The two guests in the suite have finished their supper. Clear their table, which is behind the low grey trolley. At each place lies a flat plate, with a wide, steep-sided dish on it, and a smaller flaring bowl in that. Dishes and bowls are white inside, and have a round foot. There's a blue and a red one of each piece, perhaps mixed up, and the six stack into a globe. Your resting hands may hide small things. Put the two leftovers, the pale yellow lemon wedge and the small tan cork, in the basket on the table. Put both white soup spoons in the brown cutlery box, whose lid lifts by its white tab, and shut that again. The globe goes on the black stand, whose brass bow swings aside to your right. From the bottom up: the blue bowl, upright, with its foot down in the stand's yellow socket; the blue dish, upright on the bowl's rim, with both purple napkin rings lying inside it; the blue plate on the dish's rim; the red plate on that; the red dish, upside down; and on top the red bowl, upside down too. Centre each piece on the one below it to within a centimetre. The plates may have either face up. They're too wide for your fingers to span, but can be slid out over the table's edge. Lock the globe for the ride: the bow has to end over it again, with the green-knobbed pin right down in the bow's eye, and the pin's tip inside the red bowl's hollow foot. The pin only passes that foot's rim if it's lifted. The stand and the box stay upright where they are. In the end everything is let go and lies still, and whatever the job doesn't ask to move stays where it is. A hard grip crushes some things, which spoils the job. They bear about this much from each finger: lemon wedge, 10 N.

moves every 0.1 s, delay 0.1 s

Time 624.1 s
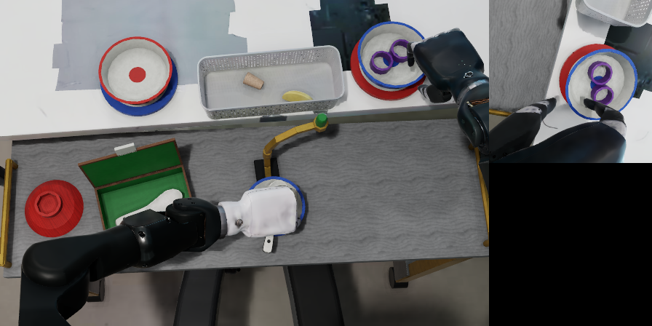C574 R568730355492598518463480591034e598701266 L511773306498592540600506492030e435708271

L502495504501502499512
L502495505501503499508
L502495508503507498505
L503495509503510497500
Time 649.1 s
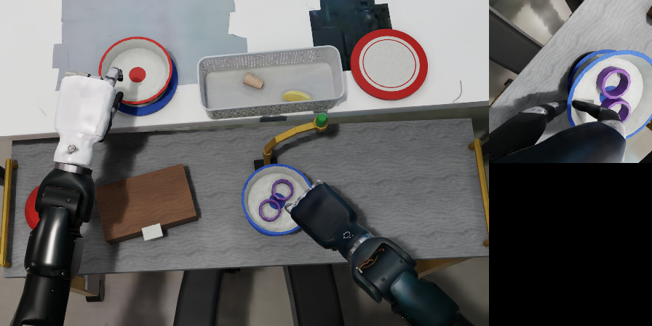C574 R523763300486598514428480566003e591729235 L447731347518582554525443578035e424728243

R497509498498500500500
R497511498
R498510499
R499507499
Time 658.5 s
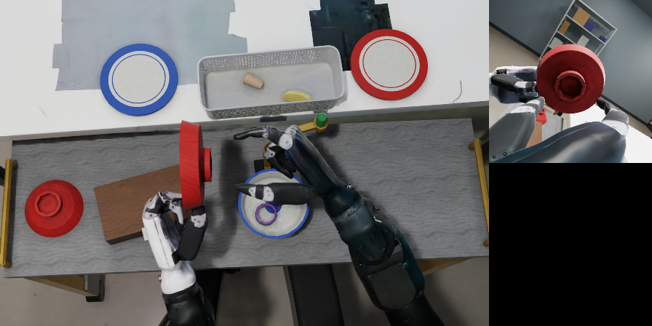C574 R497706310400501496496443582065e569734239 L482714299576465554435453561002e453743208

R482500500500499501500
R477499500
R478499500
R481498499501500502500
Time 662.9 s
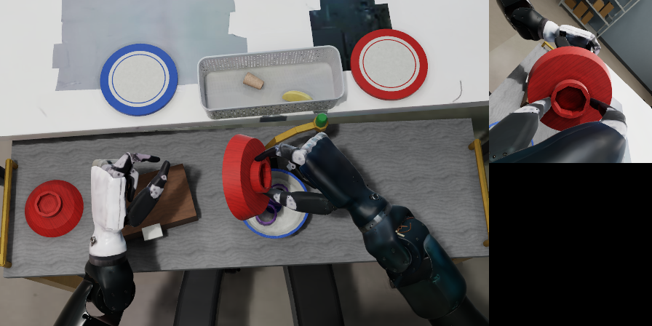C574 R511717308413548510472435571047e591726238 L465723315580533551486428568022e419733223

R562532496504507466490 L487508538495500533494
R562534497501508466490 L486509541493498532492
R562536497498509467490 L485510543491497532495
R560539499495510469490 L485509545489495530500
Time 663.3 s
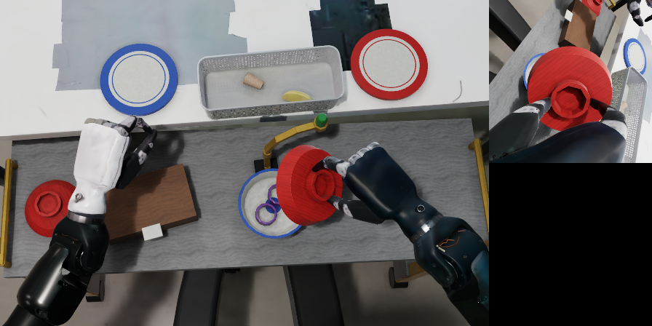C574 R534730308445581521453450572047e607717235 L460729330555570544516439577012e411723237

R558542501493511470490 L484509547487493529500
R552545505490512474490 L485508547486490525500
R546547509488513477490e494505504 L486507547485489522500
R535546514488513482490e481515510 L489505540485489517500
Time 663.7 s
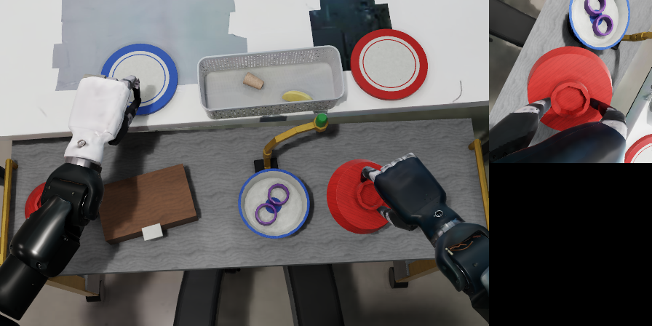C574 R557748309486598515451480585047e612713234 L452736348520593530523466591012e412713253

R521544515488512488490 L494502534487490513500e530485535
R507541511490508493490 L496501525490492509500e528492524
R501534510495505496490 L499502517492493505500
R498526506498503499490e479518499 L500501510495496502500
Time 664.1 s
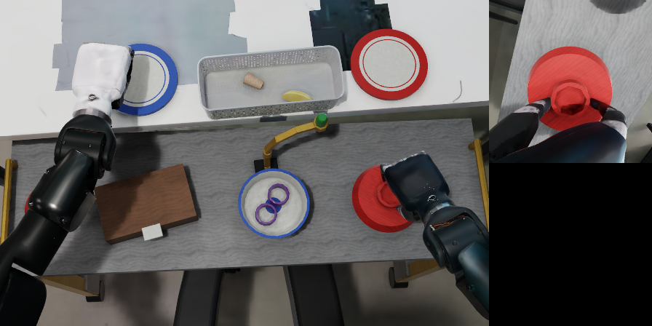C574 R564765314500600503461497592047e606718237 L450738357504599515515485598012e420708264

R497521503e481518494 L500499506
R495515498 L499500502
R495510496 Le507507498
R498504499 Le507507498
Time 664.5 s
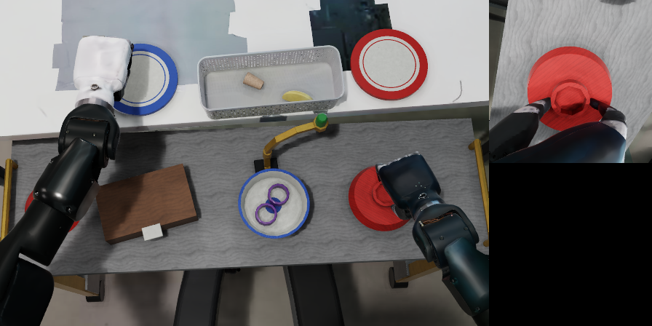C574 R563770315500600502462498593047e601722237 L449737359502599514514486598012e422707266

L502501500
L501503498
hold
hold
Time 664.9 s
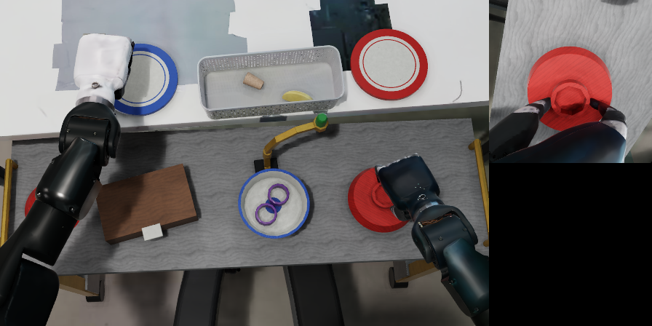C574 R563770315500600503462498592047e600722237 L449737359503599514514486598012e423708266

hold
hold
hold
R500501500
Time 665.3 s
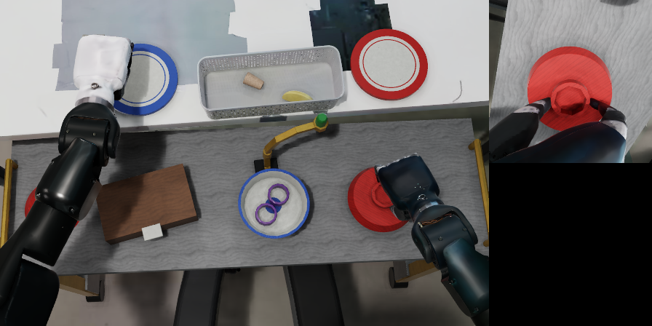C574 R563770315500600503462497592047e600722237 L449737359503599514513486598012e423708266

R500503500
R500506500
R500508499
R500506498e493506496
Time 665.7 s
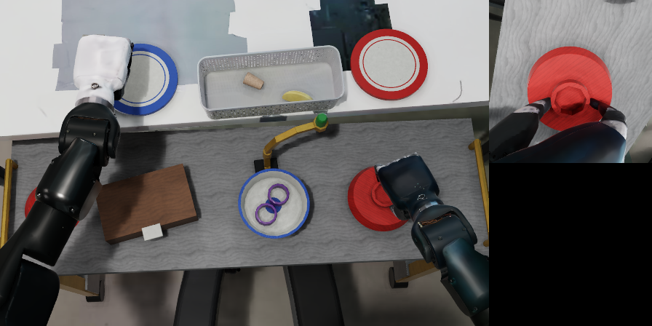C574 R563772315500600504462497592047e600723237 L449737359503599514513486598012e423708266

R499506499e492507496
R498508498
R499507497
R500506498
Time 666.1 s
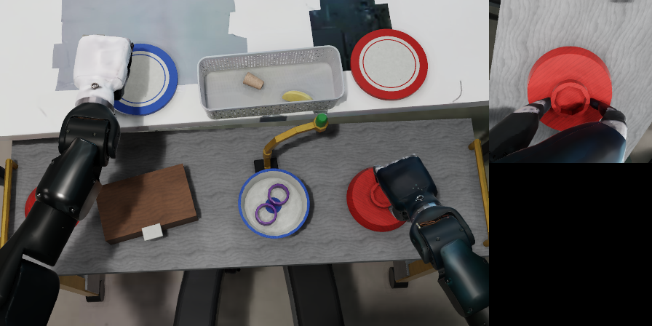C574 R563773316500600504462496592047e598724236 L449737359503599514513486598012e423708266

R500500500
R500500500500500500490
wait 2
R500501499500500500526
R500500500500500500526
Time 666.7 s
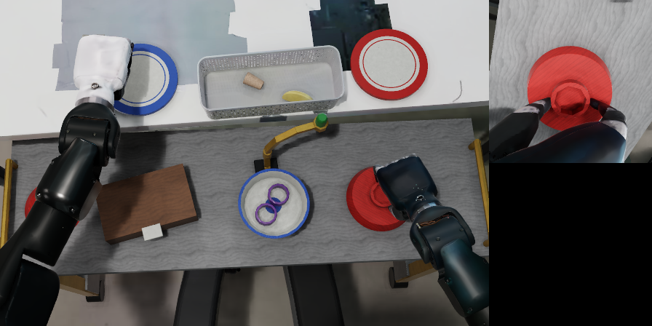C574 R563773316500600504462496592047e598724236 L449737359503599514513486598012e423708266

R500500500500500500521
R500500500500500500506
hold
hold
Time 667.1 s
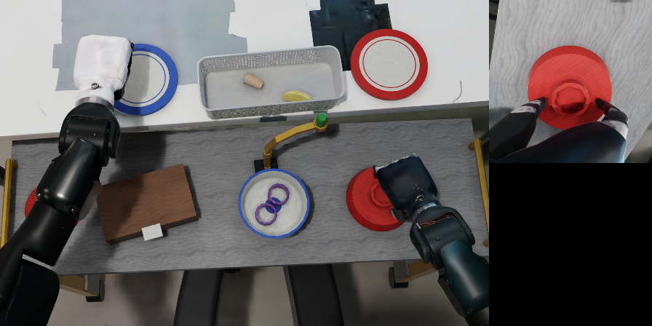C574 R563773316500600504462496592063e598724236 L449737359503599514513486598012e424708266

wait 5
R500499500 L500502501
R500498500 L501503501
R500491499 L504506504
R501485499 L505510506
R501476503501500500500 L507516507e519507502
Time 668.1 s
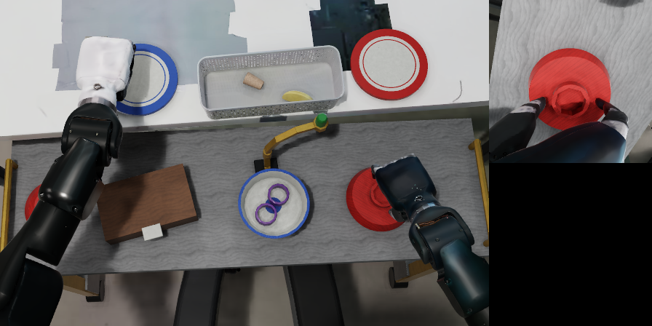C574 R561770315499600504460496592063e599724236 L450742360503599512514487598012e427709267

R504470507502501500500 L507518507e521507502
R504463520507501500495e501496510 L506518504
R504460531511502500495e497496514 L501517501
R502460543511503500473 L499513501
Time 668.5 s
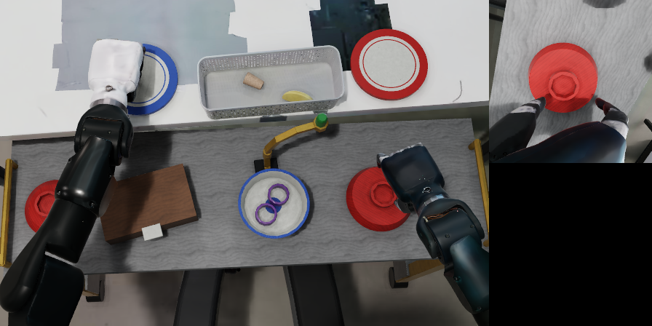C574 R564759321500599511463489592063e599722240 L452747362503599513514487598012e431711267

R501460551511504501475 L499511500
R502461561509508501468 L500508500
R501464565507510502479 L500506500
R498470565504511503489 L499505499
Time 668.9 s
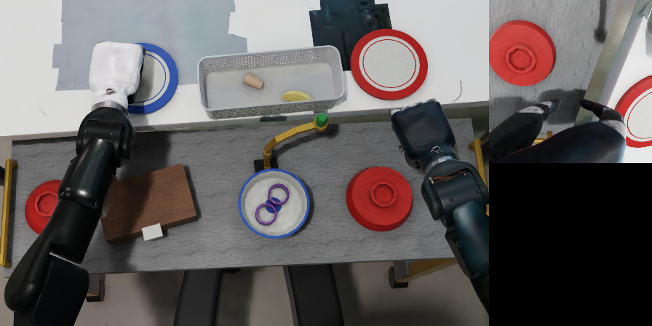C574 R565748341501598520471481594013e594717252 L452749362504599515513485598012e433711267

R497473562502511503500 L499504499
R496479553499511503500 L499504498
R495482547497511503500e463473543 L499504499
R495486536497510502500e466475535 L499504499
